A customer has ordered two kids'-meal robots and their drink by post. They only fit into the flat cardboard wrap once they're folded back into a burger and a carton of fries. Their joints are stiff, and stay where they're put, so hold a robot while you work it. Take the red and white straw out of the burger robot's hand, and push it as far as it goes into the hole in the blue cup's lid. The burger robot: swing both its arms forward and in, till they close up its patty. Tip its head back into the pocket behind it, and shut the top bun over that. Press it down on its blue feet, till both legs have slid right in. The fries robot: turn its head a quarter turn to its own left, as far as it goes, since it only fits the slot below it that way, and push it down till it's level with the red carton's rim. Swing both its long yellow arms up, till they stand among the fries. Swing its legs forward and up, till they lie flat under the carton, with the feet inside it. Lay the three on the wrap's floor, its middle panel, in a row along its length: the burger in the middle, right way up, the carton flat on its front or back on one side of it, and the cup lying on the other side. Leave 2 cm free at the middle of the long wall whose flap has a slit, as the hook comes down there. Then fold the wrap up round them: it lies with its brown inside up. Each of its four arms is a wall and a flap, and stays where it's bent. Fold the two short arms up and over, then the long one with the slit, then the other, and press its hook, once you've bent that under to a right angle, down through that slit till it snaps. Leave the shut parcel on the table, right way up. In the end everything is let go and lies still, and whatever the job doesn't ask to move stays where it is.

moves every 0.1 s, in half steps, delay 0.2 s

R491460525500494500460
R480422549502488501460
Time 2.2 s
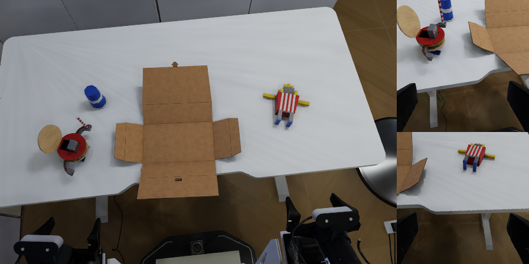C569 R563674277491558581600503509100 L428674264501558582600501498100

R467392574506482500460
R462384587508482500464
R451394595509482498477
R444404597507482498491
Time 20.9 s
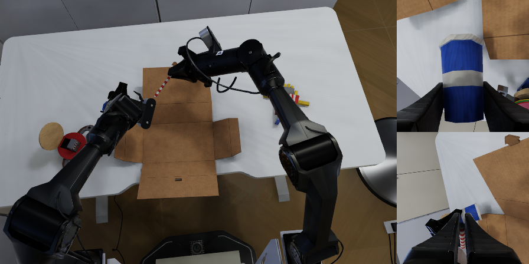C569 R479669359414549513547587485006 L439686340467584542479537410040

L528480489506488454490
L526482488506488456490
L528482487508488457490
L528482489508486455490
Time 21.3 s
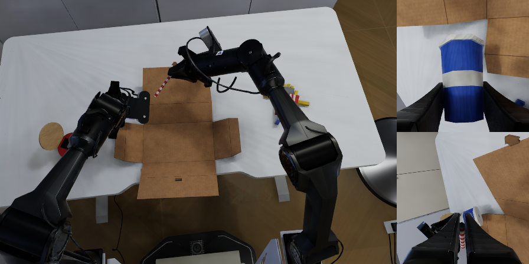C569 R479669359414549513547587485006 L442685338485589542498542409040

L528480489508486455490
L528478489508484457490
L528478489508484457490
L528478489510484457490
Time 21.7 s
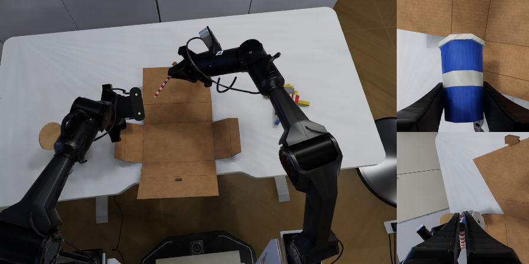C569 R479669359414549513547587485006 L445684336500590543517542411040

L525478490510482457490
L527476491510482457490
L527476491509480459490
L526476488509480459490
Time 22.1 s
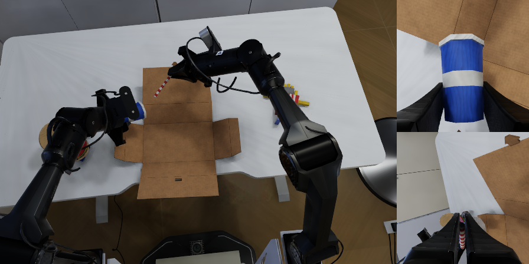C569 R479669359414549513547587485006 L448683333518587546540536416040

L526476488509480459490
L525474490509478459490
L525474490509478459490
L524474490507476458490
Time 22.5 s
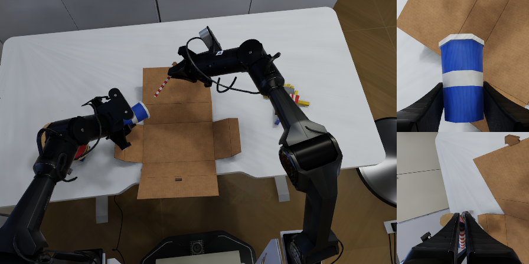C569 R479669359414549513547587485006 L452682330531581550558526423040

L524476490509478461490
L521476491508478465490
L518476495507484473490
L516478500507488481490
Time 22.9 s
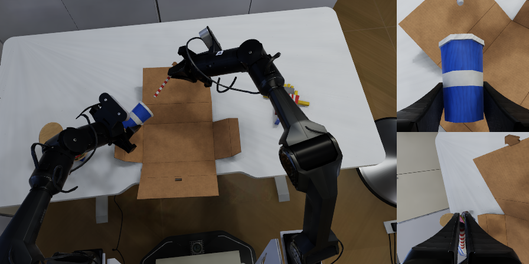C569 R479669359414549513547587485006 L455680328540572556573512433040

L517478507506492485490
L520478510505494489490
L521480508506496491490
L517482505506498493490
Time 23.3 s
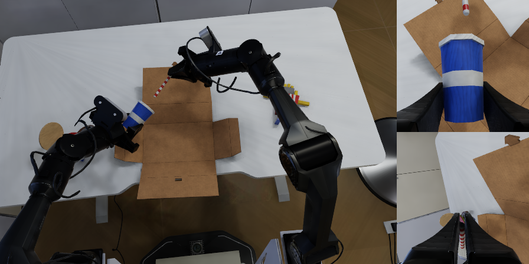C569 R479669359414549513547587485006 L456679328542568560578506438040

L514484504505500495490
L510488501
L510490501
L510490501
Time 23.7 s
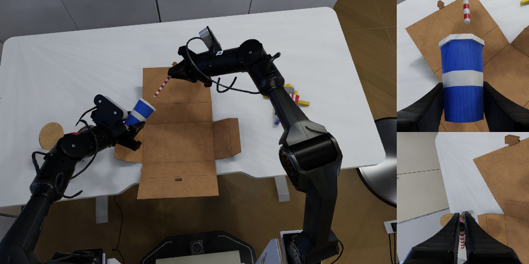C569 R479669359414549513547587485006 L457678329543566561580504440040

L508490500
L506492500
L502492501
L501494502
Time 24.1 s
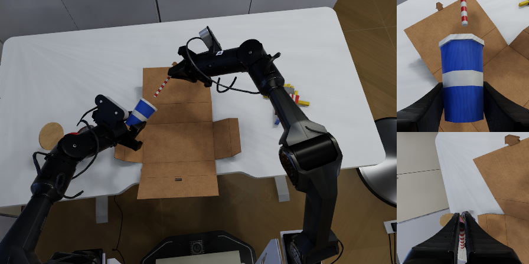C569 R479669359414549513547587485006 L458678329544566561580504440040

hold
hold
hold
hold
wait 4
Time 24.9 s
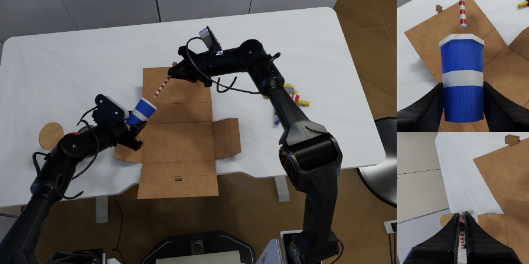C569 R479669359414549513547587485006 L458677329544565562579504439040

hold
R495504496
R491508494500502500494
R493506496
R492506498
R490506497502504501494
R489506495
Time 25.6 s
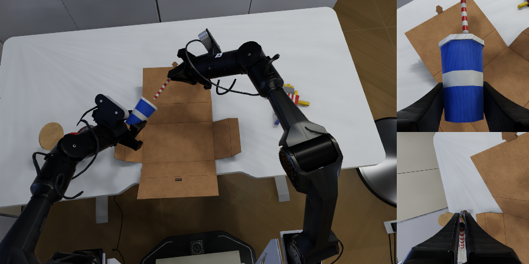C569 R478670357414550512548586485006 L458677329544565562579504439040

R488504492
R490498497
R494496500
R497496503
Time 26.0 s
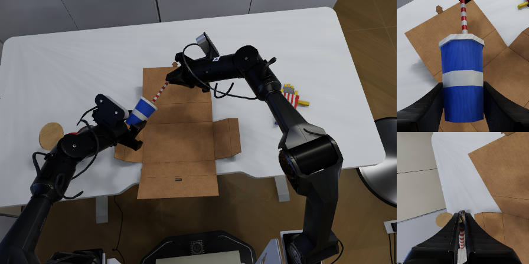C569 R477672355415551513549586485006 L458677329544565562579504439040

R498496506
R498496506
R498496506
R499496504
hold
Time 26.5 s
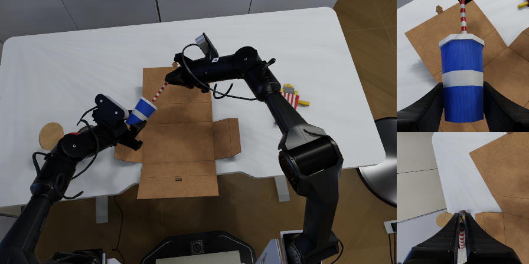C569 R477671356415550513548586485006 L458677329544565562579504439040

hold
hold
hold
R498500499
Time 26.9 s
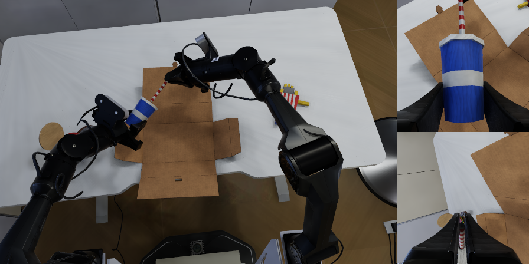C569 R477671356414550514548587485006 L458677329544565562579504439040

R498500501
R496500499
R495500496
R493502494
R492504492
R492504492
R494502490
R486504482
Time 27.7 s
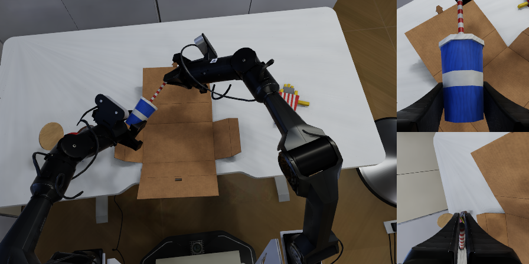C569 R475672355414550514548587485006 L458677329544565562579504439040

R479508471
R472510465
R473510463
R482506476
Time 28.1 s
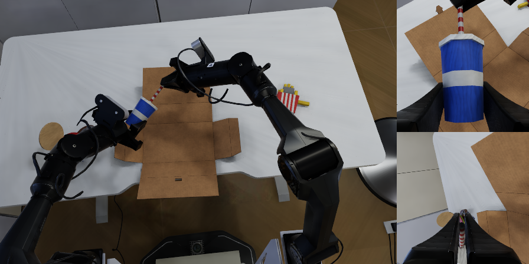C569 R473672351414550514548587485006 L458677329544565562579504439040

R485506479
R485504479
R485504479
R489504487
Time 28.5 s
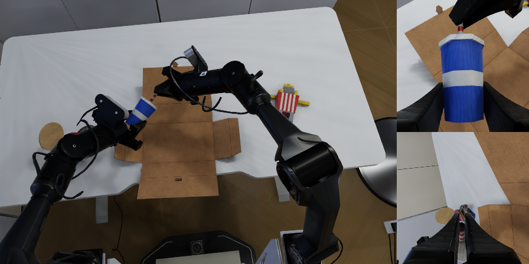C569 R469673347414550514548587485006 L458677329544565562579504439040

R489504487
R491504487
R489504487
R490504485
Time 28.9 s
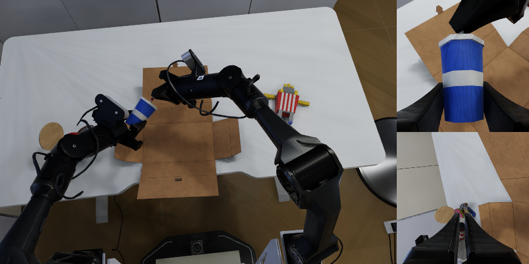C569 R468674345414550514548587485006 L458677329544565562579504439040

R488506484
R493504488
R492504490
R492504490
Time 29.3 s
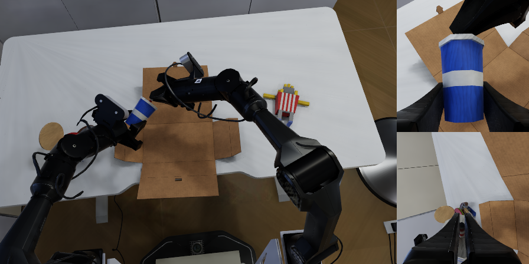C569 R467674344415550516548587485006 L458677329544565562579504439040

R492504490
R492504490
R492504490
R492504490
R492504490
R494504492
R496504493
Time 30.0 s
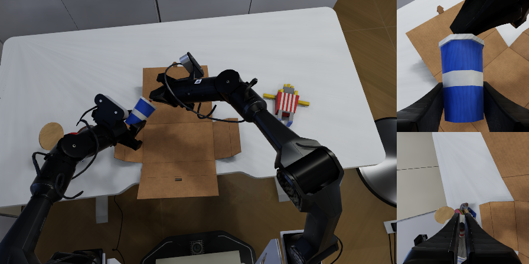C569 R467674344415550516548587486006 L458677329543565562580505440040

R496504493
R496504493
R496504493
R496502493
R497502495
R497502495
R497502495
R497502495
R497502495
R497502495
R497502495
R499502496
R499502496
R499500496
R499500496
R499500496
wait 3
R499500498499500502522
R499500498499500502522
R500500500499500502516
R511496520 L493500502
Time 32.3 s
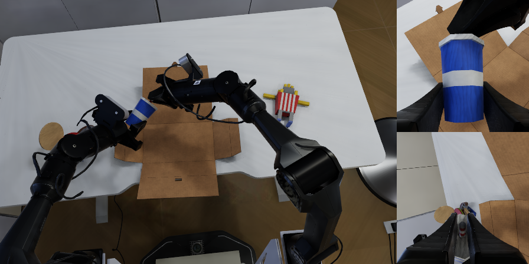C569 R465675341414549513547587484025 L459677329544565561579504439040

R512498518 L493500502
R510498517 L493500502
R510498517 L493500502
R534486520 L493500502
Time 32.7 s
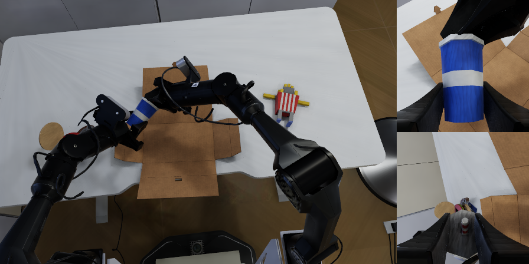C569 R465675341414549513547587485026 L459677329544565561579504439040

R558474524503504497500 L493500502
R580474524505504491500 L497508497498490501490
R594476528506506485500 L500518492493482502490
R575486521504506486500 L500518492495482503490
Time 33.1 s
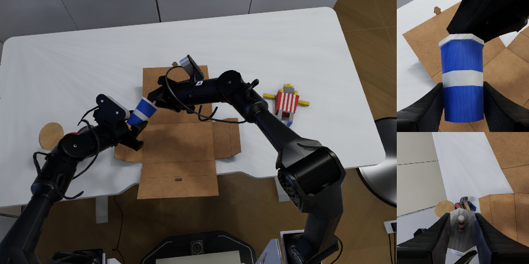C569 R470673342414550512548586485026 L459677329544565562579504439040

R574502518503506482500 L499520487495484503490
R580514518502506476500 L499520487496484501490
R588520518502508471500 L501520488494482500490
R596520520502508469540 L501520488494480500490
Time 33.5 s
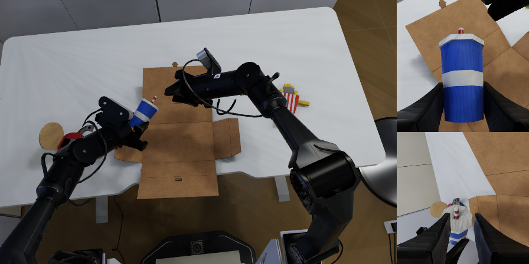C569 R480672344418556513554583485026 L460679328538567563584503446040

R598522521502508469540 L499520487495480503490
R599522519502508469540 L499518487495480503490
R599522519502508469525 L501518488498482501490
R600522519502508469512 L501518488498482501490
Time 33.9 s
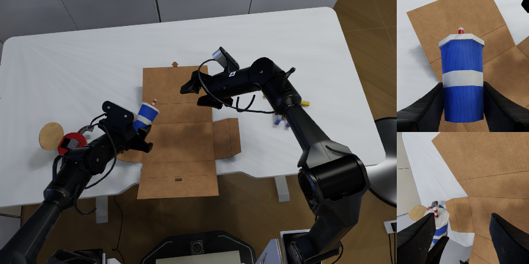C569 R496677345429569513567572484073 L460682326530571564590501456040

R600522519502508469500 L501518488498482501490
R600520521503508468500 L501516488498482501490
R600518521505508468500 L503518488496482501490
R600516521505508468500 L503520488496482501490
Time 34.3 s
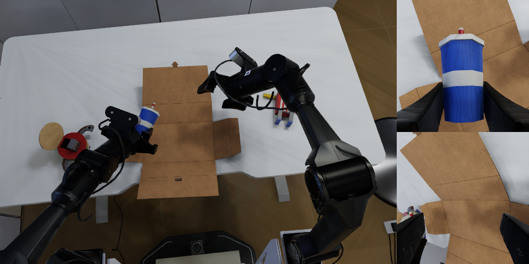C569 R510682346441580512578560482084 L461684325523572565594501466040

R601514524507508469500 L502526486493482502490
R601512526507508469500 L500530485491482504490
R601512526507508469500 L498534485490482506490
R601512526507508469500 L498534485490482506490
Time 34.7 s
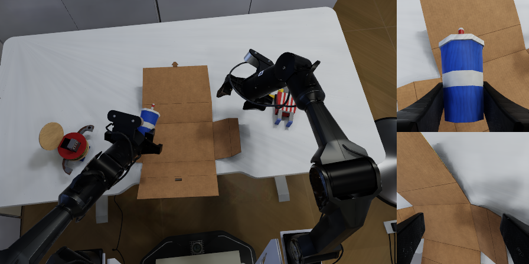C569 R524686347455588511586547481084 L462685323517573566597499476040

R603514526507508469500 L498530485490482506490
R603516526505508466500 L497530487492482506490
R603518526505508466500 L499526487492482506490
R603520524505508466500 L499524489492482506490
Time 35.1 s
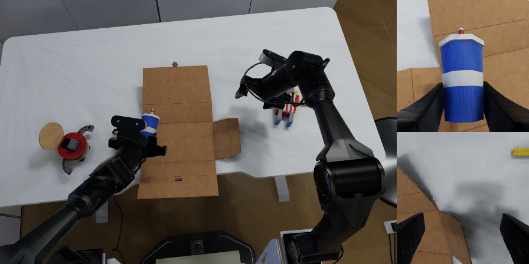C569 R538689349469594512592533481084 L463689321510576564599498486040

R599520523504506470500 L498522491494484507490
R575514521504506476500 L497518495496488505490
R565514520503506480500 L495516495496490505490
R559510520505504483500 L497514495496490505490
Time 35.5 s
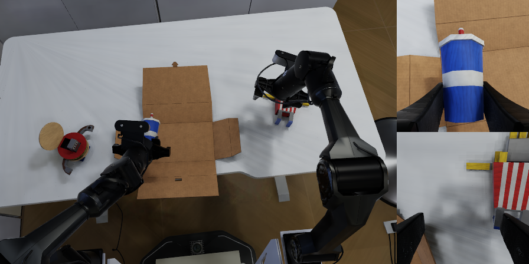C569 R551692350484598512596518479084 L464692319504578562600499495040

R557510520505506483500 L495514495496492505490
R552506521507504483500 L495512496498492506490
R547504519506504485500 L494510498498494508490
R542504520506504487500 L494510498498496508490
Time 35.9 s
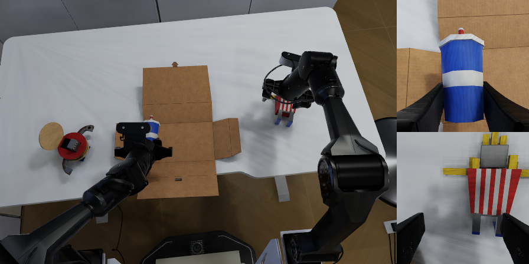C569 R558694350491599511597511479084 L464693319502579561600498500040

R538504519507504489500 L494510498498496508490
R536502518507504489500 L495510496498496506490
R536502520507504489500 L495510496498496506490
R536502520507504489500 L494510498498498506490
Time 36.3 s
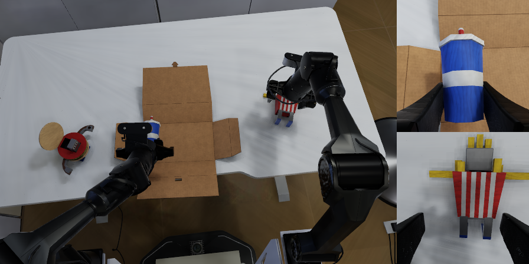C569 R561695350495599510597507479084 L465694319500580561600498502040

R530502521508504492500 L494508500498498506490
R523498521508504494500 L494508500500500506490
R519498520507504496500 L492506500500500506490
R519498520507504496500 L492506498500500506490
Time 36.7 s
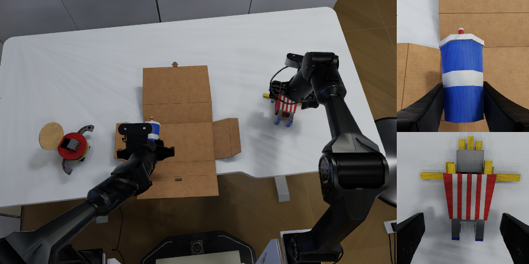C569 R563696350497599510598505479084 L465694318500580560600498504040

R519496520509504496500 L492508498498500506490
R518496519509504496500 L494508498
R514496518507502496500 L496506499
R509496513505502497500 L496502499
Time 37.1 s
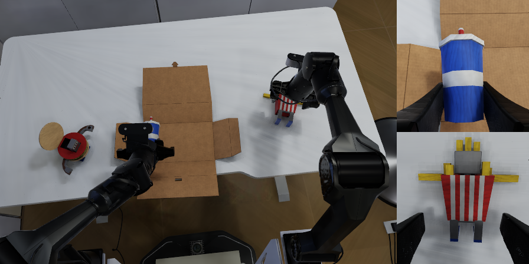C569 R564696351498599510598504478084 L464694318498580560600499504040

R504498507 L498502499
hold
hold
hold
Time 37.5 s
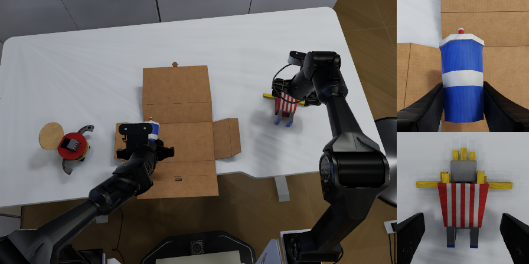C569 R566696352500599513597503478084 L464695318498580560600500504040

hold
R500528500490500499500 L498522499
R502554501480500499500 L494542498501500502490
R501568498475500499500 L496552499
R500570492477498500500 L504550501
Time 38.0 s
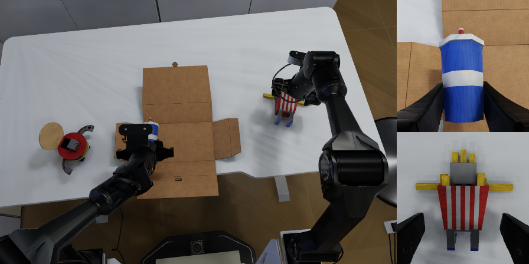C569 R566699354500599511597503477084 L462698318495580559600503504040

R497554489484498500500 L510538501
R496538491490498499500 L510532501
R498520493 L510518501
R496510493 L510508501
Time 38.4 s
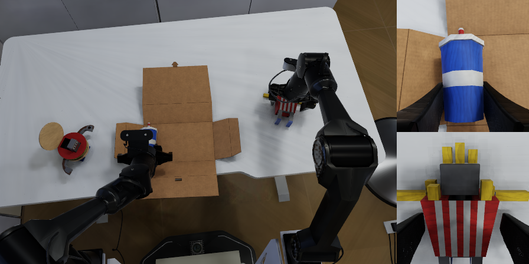C569 R566709353500600501597500477084 L461705318494580560600504505040

R495506495 L510502501501500496522
R495504495 L509502498501500496522
R496504493 L509502498501500496519
R496504493 L509502498
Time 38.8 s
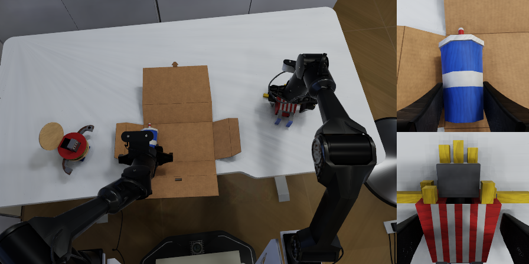C569 R566710353500600500597500477084 L462706318494579561600504504058

R495504495 L505504497
R497502495 L503504497
hold
R499502498500500500460 L501478482
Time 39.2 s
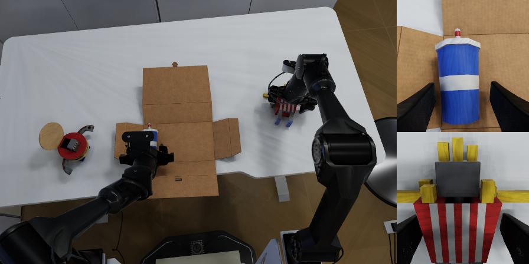C569 R566710353500600500597500477084 L463706318495579561600502505061

R501500498500500500460 L502454463
R500500500500500500460 L505434450
R500498500500500500460 L500426446500500500500
R500498500500500500460 L519430453501508496500
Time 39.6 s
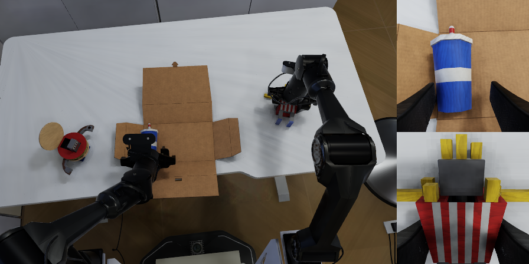C569 R566711353500600499597500477060 L465702314498579561600500503061

R500498500502500501460 L544432462503516490500
L547444473503516488500
R500478500504500501490 L556448478504520486500
R500458500508500500490 L562450480504522485500
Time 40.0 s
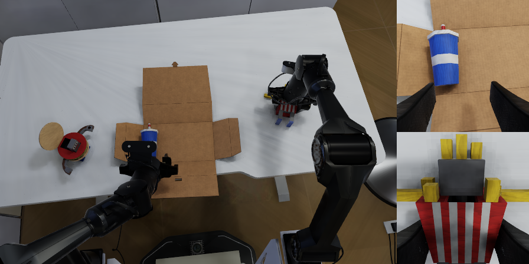C569 R566711353500600499597500477060 L470693307505579561600497496061

R498444499510500501490 L568448479505524483500
R488438497519498497490 L572446478505526481460
R481442493524498494490 L581442478506528477460
R476450489527498493490 L581442478506528477460
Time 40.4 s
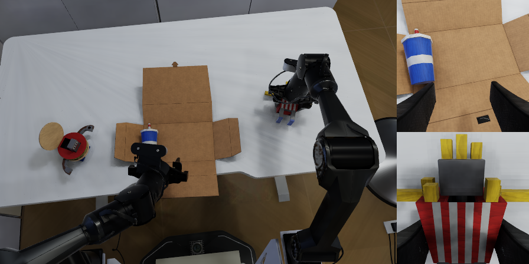C569 R566705352501600504597500477060 L479688303517578561598491484047

R467458493531496492490 L582440479506528477472
R463462492534496491490 L583438477506528477487
R461464491532496490490 L581440478506528477500
R461464491533496492490 L581442477506528477500
